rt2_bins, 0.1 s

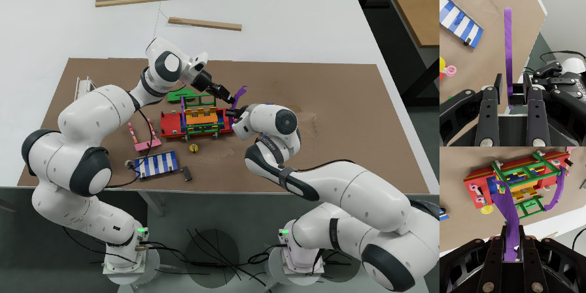R 398 -69 273, 58 38 -72, -11 91 39, 19. L 437 -58 302, -21 -79 -58, -59 -37 72, 30. Camera -189 -7 1126, 46 -1 -89, 0 -100 2

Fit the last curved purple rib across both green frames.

0 128 128 128 128 128 128 255 128 127 127 128 128 128 168
